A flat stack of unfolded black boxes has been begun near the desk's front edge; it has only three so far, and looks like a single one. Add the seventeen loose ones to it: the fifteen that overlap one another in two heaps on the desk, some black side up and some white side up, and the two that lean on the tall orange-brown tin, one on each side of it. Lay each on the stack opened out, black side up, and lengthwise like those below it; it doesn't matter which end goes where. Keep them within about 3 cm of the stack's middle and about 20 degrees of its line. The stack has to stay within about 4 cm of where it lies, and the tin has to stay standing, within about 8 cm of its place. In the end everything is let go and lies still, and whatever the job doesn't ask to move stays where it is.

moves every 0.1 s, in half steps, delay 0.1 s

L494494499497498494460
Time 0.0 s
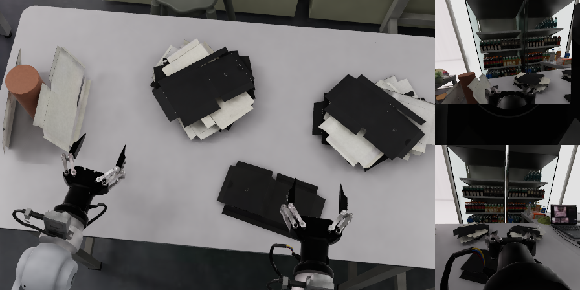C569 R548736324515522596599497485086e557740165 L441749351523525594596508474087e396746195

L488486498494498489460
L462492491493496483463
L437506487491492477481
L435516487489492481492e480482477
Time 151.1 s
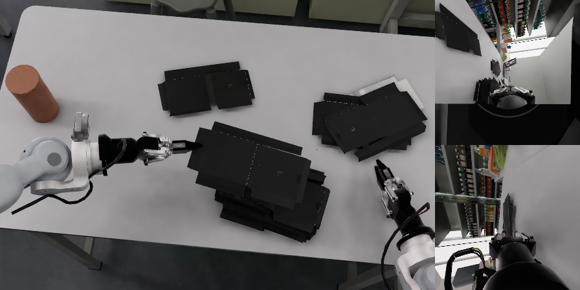C569 R588768343475528593510596474025e611705194 L493733340599513511514401493000e359689271

L500522498494500501500e506490513
L500520498
L500520498496500501500
L500514498
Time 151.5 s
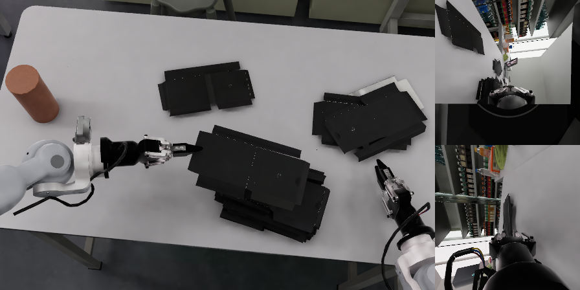C569 R588768343475528593510596474025e611705194 L493736340599513511513401495000e360689272

L500512498
L500506498
L500506498
L499506496
L499506496
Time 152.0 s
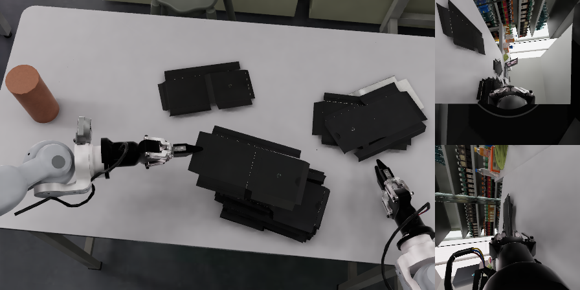C569 R588768343475528593510596474025e611705194 L493737340599513511514401496000e360689272

hold
hold
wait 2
R499506504502502500500 L525506490
R495512509 L548512483
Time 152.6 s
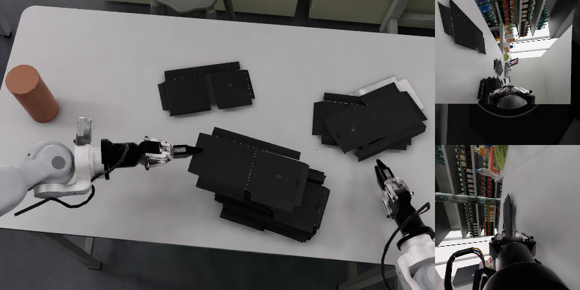C569 R588769343475528593511596474025e610707194 L494738340598514512514401496000e361690273

R496514511502502502500 L564524468
R500514512502502502500 L564534468
R499510508 L543528475
R495504521 L522538485
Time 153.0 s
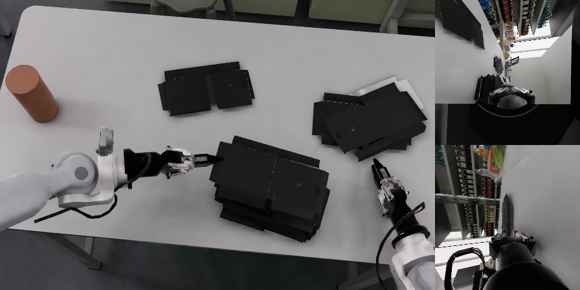C569 R588771345476527593509596475025e608710195 L505742336599513511514401496000e365694276

R493500535 L509556495
R492498540 L505562495
R493498537 L500552498
R495498523502502500475 L498528502500500500530
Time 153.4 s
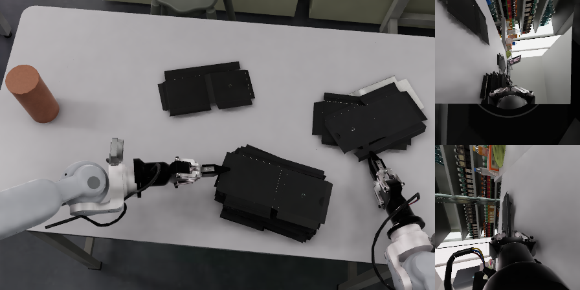C569 R586772351476527593509596475025e606714198 L507751334599513511514401496000e368698278

R499498508502502500475 L498514500500500500530
R500500500500500500484 L498504500500500500524
L496504501500500500508
R500474500 L471504506
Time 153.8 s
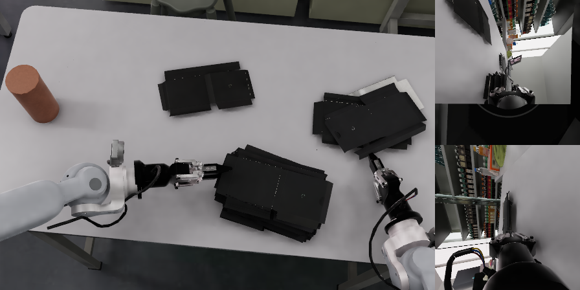C569 R586772353477526594509596475001e606715199 L507753334599513510513401496029e368698278

R500450500 L447504510
R498426502 L446496514500494502507
R496422501 L463484512498488502506
R496430501 L478476503498488500505
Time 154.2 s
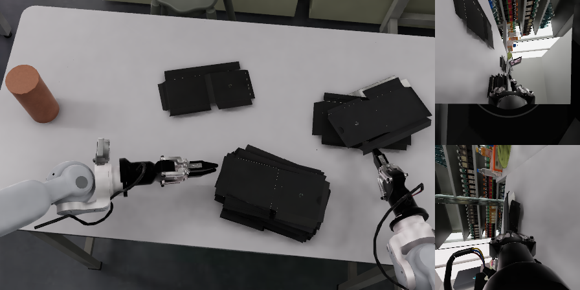C569 R586763352477527593509596474001e608711198 L499753336598513513514401497032e365696275

R471446494e504488483 L488476502500484500500
R445458486502502500500e497502480 L492478503500478500500
R429458482 L497478494498476498500
R425464483 L495478495498476500500
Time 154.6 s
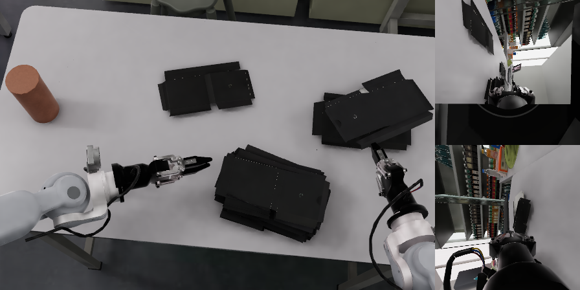C569 R578752351478526594509596475001e610708195 L496748338595514528514401500035e360694270

R427468483 L495480495498476500500
R424474481502500500500 L495478497498476498500
R448486488e491516493 L499486494498486498500
R445488486 L497486496500486500500
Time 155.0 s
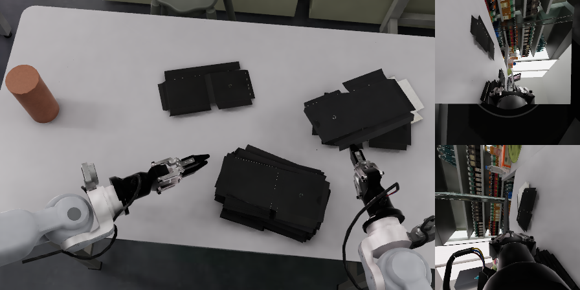C569 R567747348479526594510597476001e609709194 L495745337590514542514401503035e358693267

R441482485 L492484503500478502500
R422476481 L495480497498476500500e493516481
R446484488 L499486494498486498500e496516484
R448482490502500502500 L497486496498484498500
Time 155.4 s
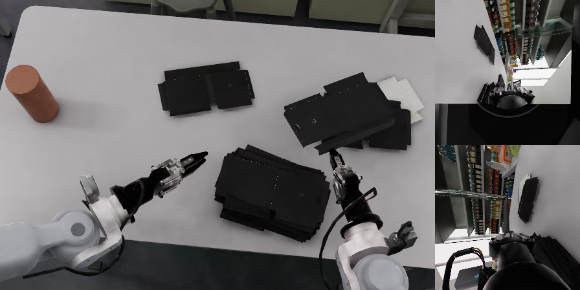C569 R555744345479526594509597476001e607713194 L494742337583514554514401505035e357695265

R441482487 L490484503498478500500
R418478482 L497478494498478498500
R448484490e482526505 L501484494500486498500
R448482490e481530505 L503486493498486498500e507528493
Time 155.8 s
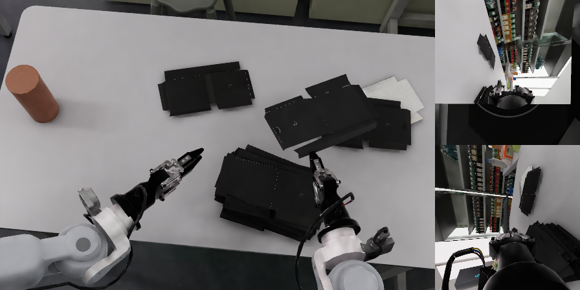C569 R544742342479525594509597476001e604717195 L492739338574515565513401508035e358698264

R441482487502502500500 L496486501498478500500e511536492
R422478481 L500478498498476498500
R446484488 L503486495498488498500
R450482489 L505490495500490498500
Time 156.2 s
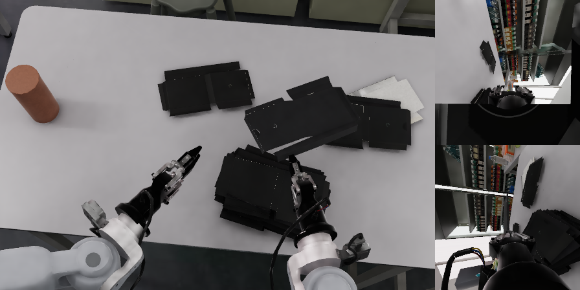C569 R533739339480525595509597476001e599724197 L492736339564516575512401511035e361704264

R448482490e460544506 L498494500500486500500e515540490
R437480487502500502500e452552503 L503494495500488498500e516544487
R452486489 L500496498498490498500
R468492491 L500498498498494498500
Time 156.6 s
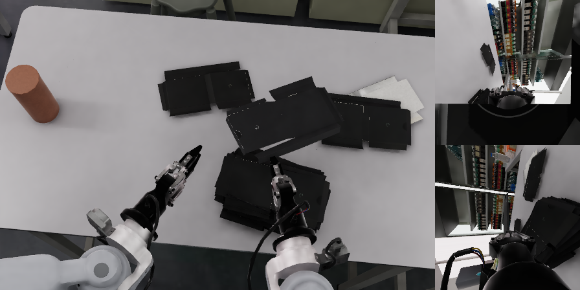C569 R524737337482525595509597477001e593731198 L491736339558516580511401512035e363710263

R475490494e469528495 L502494498e505528479
R477490495e460532490 Le502526475
R477492495
R483492496
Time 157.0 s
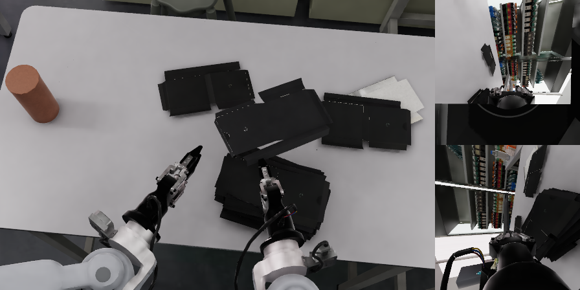C569 R520736336481525595509597477001e588735197 L491735339557516581510401512035e364713260

R483494494e471522492
R483492496502502502500e462526488 Le504526473
R485496496 Le505532467
R487496496 L496502501
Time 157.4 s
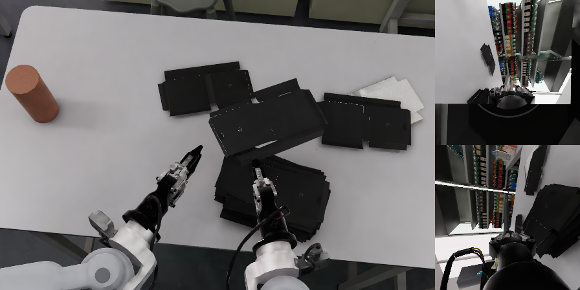C569 R517735336482524596508597478001e582739196 L491735338557516581510401512035e364715258

R491498497 L498500502
R494496499e485508494
R498496500e487508494
hold
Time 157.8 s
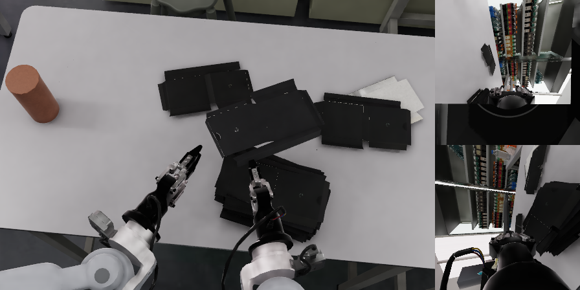C569 R515735335482524595508597478001e581740196 L491735339557516581510401512035e364717257

hold
hold
hold
hold
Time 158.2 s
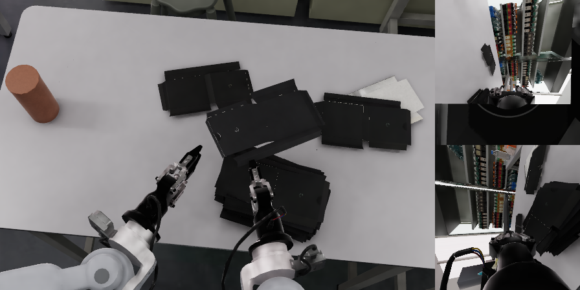C569 R516735335482524596508597478001e580741196 L491735339557516581510401512035e365717257

hold
L506498513505500505500
L514496528507500509500
L519498536507498509500e529530508
Re480510489 L519500536507498507500e532540499
Re476512487 L519504536
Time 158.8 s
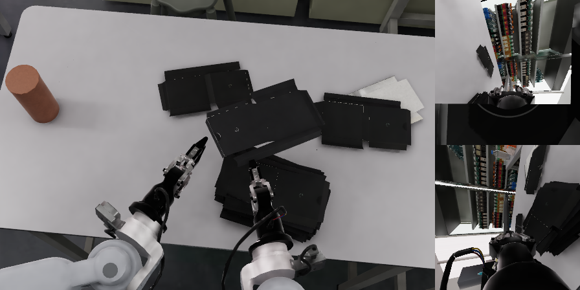C569 R515734335482523595509597478001e579741195 L495734344556515582516402507035e369721259

L520504539
L519500536500500500493e532534499
L517498532500500500493e533538489
L507502519500498500466
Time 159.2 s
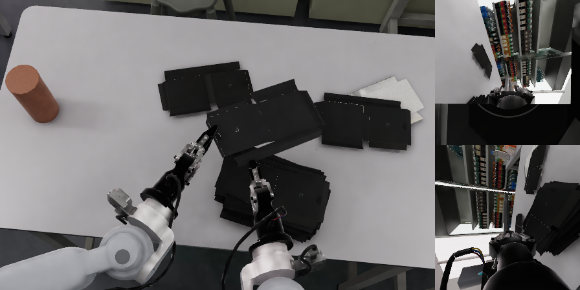C569 R516735335482524596508597478001e577742194 L499735350556515581517402507032e374726260

Re487506494 L501502508500498500470
Re487506494 L498500502500500500481
L500500500
hold
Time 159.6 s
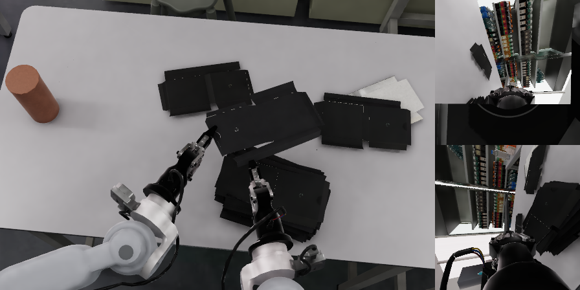C569 R515735335482524595508597477001e576743193 L499735352555515582516402507002e376729259

hold
hold
hold
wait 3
R500500500500500500526
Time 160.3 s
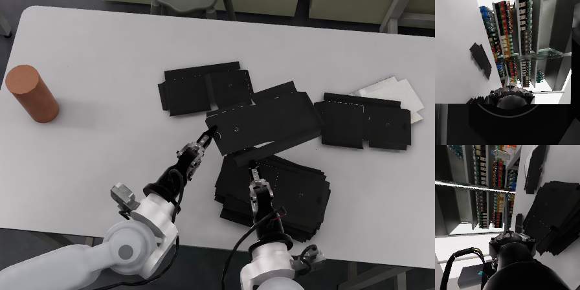C569 R515735335482524595508597478001e576743193 L499735352556515582516402507002e376729259

R500500500500500500526
R500500500500500500520
R498500500500500500506
hold
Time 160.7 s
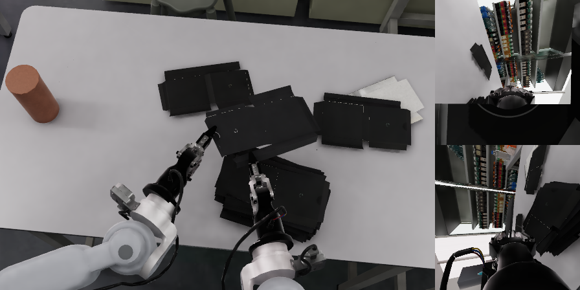C569 R516734335482523596508597478025e576743193 L499735352555515582517402507001e376729259

hold
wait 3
R508498474
R517496449
R524490442
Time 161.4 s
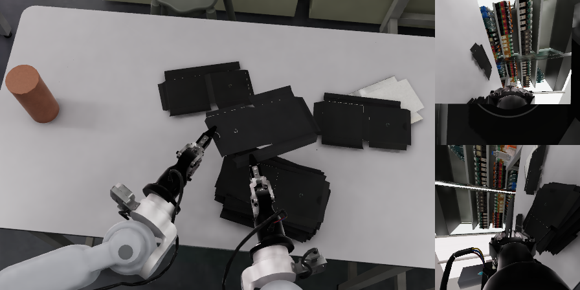C569 R517734331482523596508597478025e578741189 L499735352555515582517402507001e376730258

R527486449 Le513524476
R546496481498502500500e512476456 Le514530470
R561512505496504501500e507482469
R576520519496506503500 L498496502
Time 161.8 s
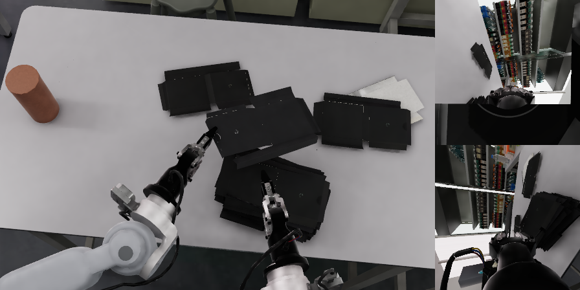C569 R523733326482524595507597477025e582735181 L499735352556515582516402507001e378732255

R550516513
R552514512 Le514524472
R561514515 Le516528469
R580516520498504498500
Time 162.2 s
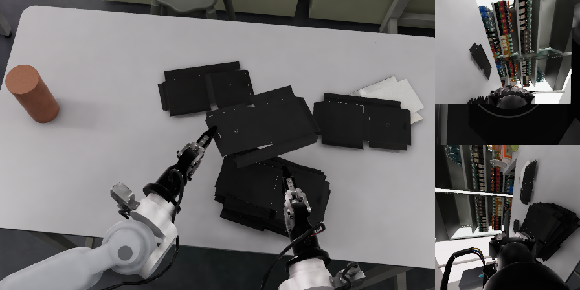C569 R535735329483525595506597476025e585732179 L499735352556515582516402507001e378733254

R554512512
R552510512 L498498498500508500500
R561514515498502500500 L497498496500516500500e483496478
R580516520 L492498499502518500500e475488480
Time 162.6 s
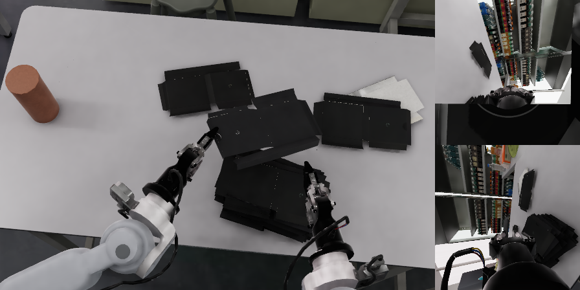C569 R547738332484526595505597474025e587729177 L500735351561515578517402506001e377733252

R552510512 L492502501500512500500
R554512512498504500500 L488506502500512502500
R561514515 L491502497502520500500
R578516519 L486502500502522500500
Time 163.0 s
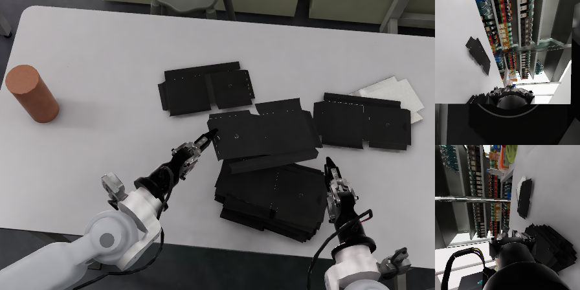C569 R556739335485527595504596474025e589727177 L500735350569514571516401504001e373731250

R552512512 L486504504500512502500
R552518510498504500500 L488500500500512502500
R559524515 L491500493502520500500
R576528519 L484502498502522500500
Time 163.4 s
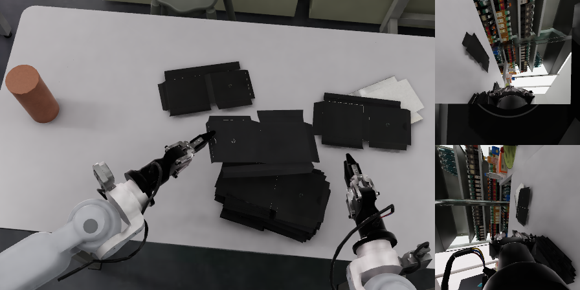C569 R567743337486527595503596473025e591726178 L499734349577514562516401502001e368726250

R550518513 L486506502500514502500
R550518513498504500500 L488502502502514502500
R557520516 L493500495502520500500e494492499
R574526519 L486504498500522500500e494492501
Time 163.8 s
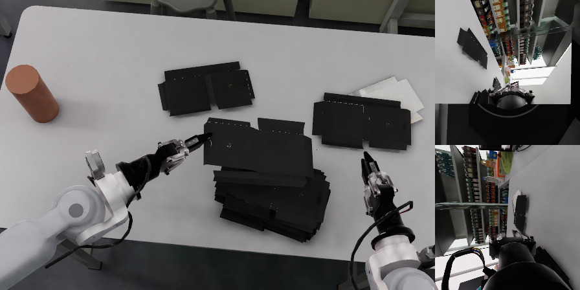C569 R577747340487528595502596472025e592725179 L497734347585513551515401499001e365721251

R552518512 L488502502500512500500
R552520512498504500500 L488504504502512502500
R557522518e501506518 L493502493500520500500
R572528520498504500500 L488506498500522500500
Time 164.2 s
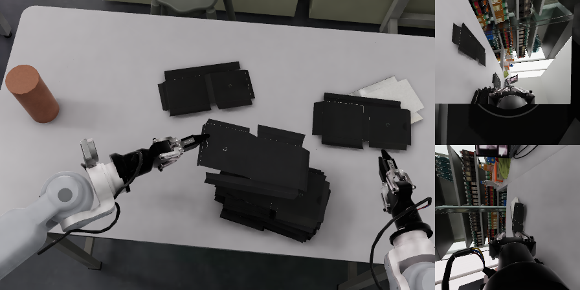C569 R587752343488529595502596471025e593725182 L496734346591512540514401497001e364720252

R550518513 L490506501500514502500
R546522511 L492514501500510502500
R549530515498502502500 L497516496500512502500
R555536514 L498518498500512502500e499484520
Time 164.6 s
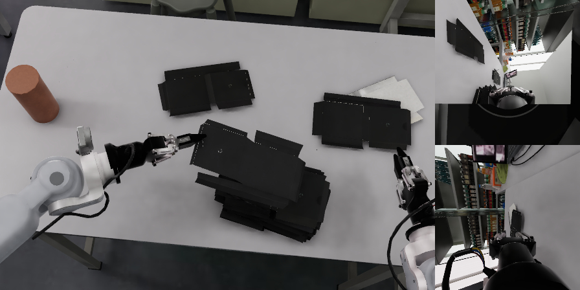C569 R599758346489530595500595470025e594726186 L494735346595512529514401496001e364717255

R544528512 L500512498500512500500e498480525
R525516506 L498512498500508502500
R514518502 L498512498
R506520501 L499508496
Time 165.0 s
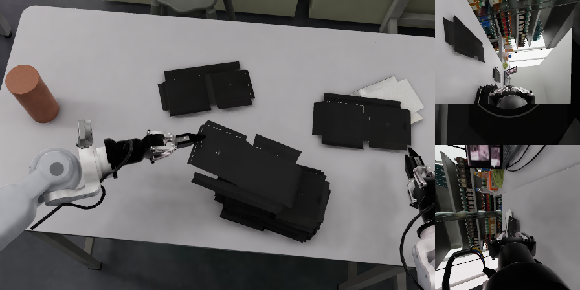C569 R604762348490530595500595469025e594727188 L494735346596511525513401495001e364715258

R508526501498502500500 L499508496e493484507
R506522501 L499508496e491480509
R504516501 L499508496
R504516501 L499504496
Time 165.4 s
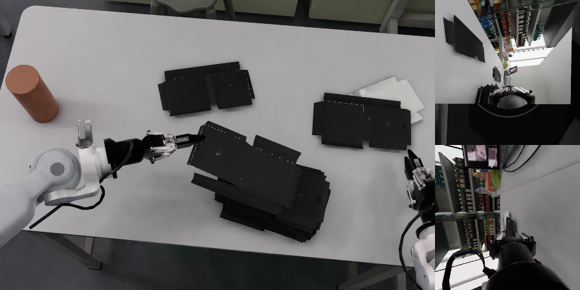C569 R605766348491531595499595469025e594728189 L494736346596512524513401494001e363713259

R504516501 L500502498
R504516501 Le494480511
R504510501 Le492476513
R502506500
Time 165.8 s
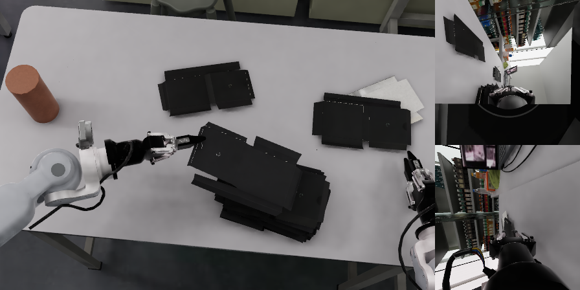C569 R606769348491531595499595469025e593729190 L494736346596512524514401494001e362712260

hold
hold
hold
hold
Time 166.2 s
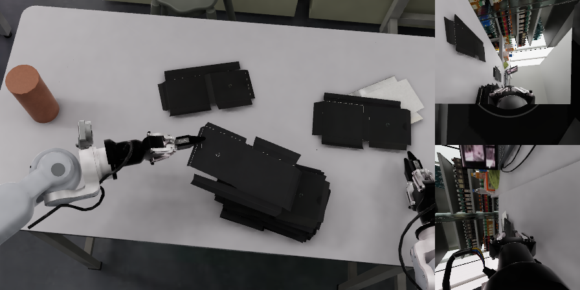C569 R606769348491531595499595469025e593729190 L494736346596512524514401494001e362710260

hold
hold
hold
hold
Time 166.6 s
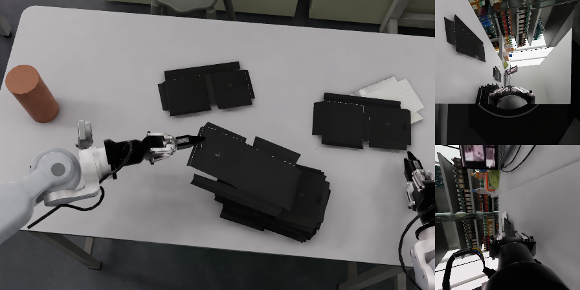C569 R606769348491531595499595469025e593729191 L494736346596512524514401494001e363711261

R491506507 L525500492
R482514515 L550502484498502500500
R485516518500502502500 L573506473
R491514520 L575510475498504498500
R496508515 L552510480
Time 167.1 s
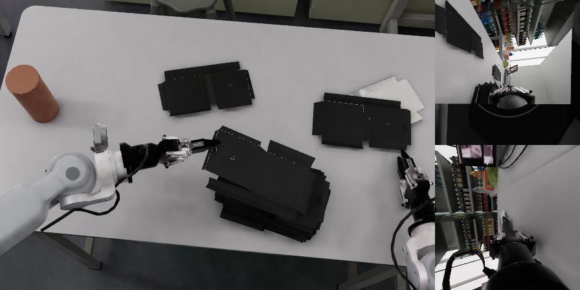C569 R603772351491531595499595469025e592731193 L504737343596512524514401495001e366714263

R499502522 L530528487
R501500534 L518550495
R499498536 L511562494e515514508
R497498533 L502558500e511508506
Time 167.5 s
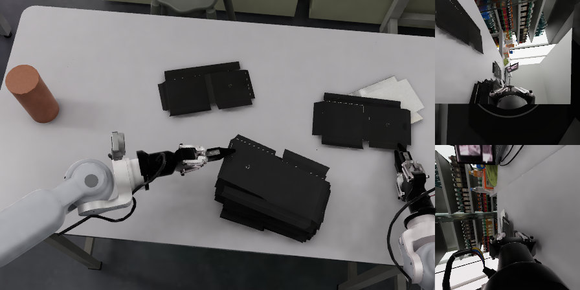C569 R603773355491531595499595469025e591733197 L510743341597511522513401495001e370718264

R499500518500500500475 L498548502
R499500508500500500475 L500542500
R502500502498500500484 L500528498500502500530
L502516498498502500530
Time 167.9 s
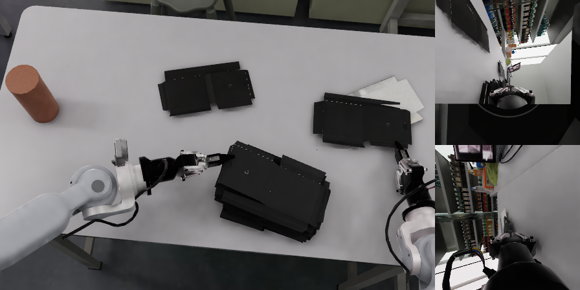C569 R603773359491531595499595469001e590734200 L509752341597512522513401495005e371719265

R500474500 L500506502500500500524
R502450500 L498504500500500500507
R502426500 L481504505e489482506
R502420500502502498499 L465504507e480474503
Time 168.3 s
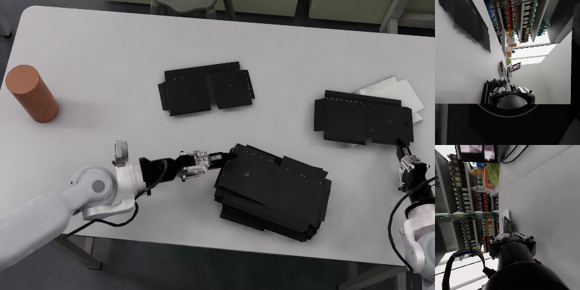C569 R603766359491532594498595468001e592732199 L509752341597511521512401495029e371718265

R500426500 L459506512
R485436482502502500499 L465500509500498502495
R473444466502504502499 L465494509500498502495
R464452459 L467488509
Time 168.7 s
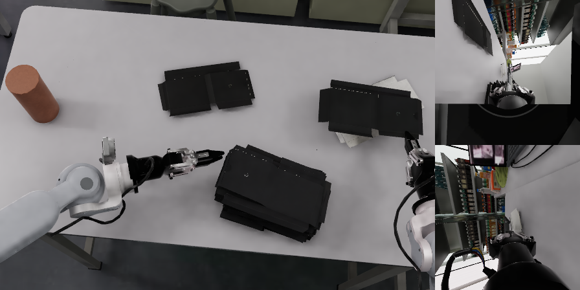C569 R602755356493532595498595468001e594730196 L502752343597512522513401495027e368715264

R461458455502502500499 L470498519501490506500
R458464450 L470508529503482510500
R451472443502502500499 L472516526503480510500
R468482462e482502460 L480514517501488506500
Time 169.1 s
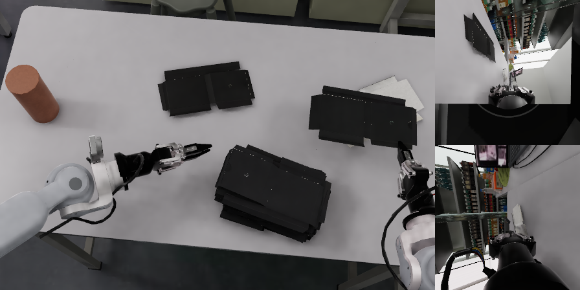C569 R594747347495531595497595469001e593728187 L495752347594516531518402495025e364712262

R466484463500504502499e480504463 L473512524501488508500
R463478453 L460514540501484510500
R449474443502504502499 L451516550501482510500
R468484462 L468512531501488506500
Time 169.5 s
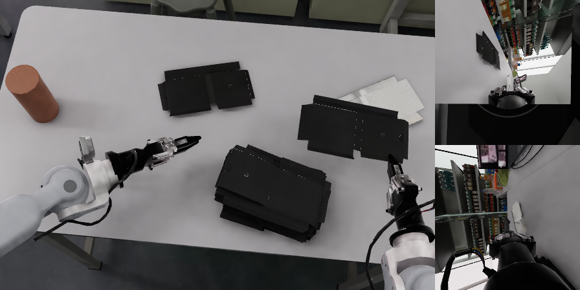C569 R587744339498530595496595470001e589728178 L489755354589520540524403496025e363711261

R466486463 L465514534501488508500
R465482453502504500499 L458520543500484510500
R453482442 L447520552501480510500
R466488463 L467510533501488506500
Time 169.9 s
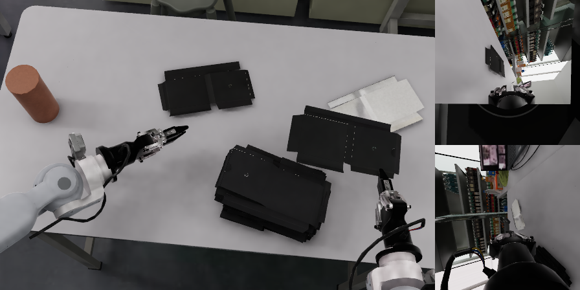C569 R579741328500529596495596471001e585726168 L480758363582525551530405499025e362710260

R470488464502504502499 L467514533499488508500
R465488453502506500499 L456518545500484510500
R449490441502504502499 L447516554500480510500
R449492443 L449518550500480510500
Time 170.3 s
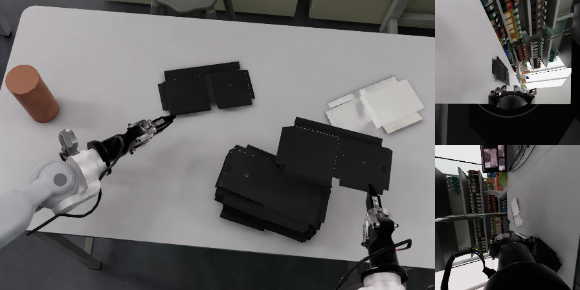C569 R573739321503528596494596472001e580724161 L474761369576530558535406502025e361710260

R454496446500504502499 L458516543500482510500
R461496455 L467516535499486508500
R466496465 L476510528499488506500
R480496477500502502500 L483508519499492504500
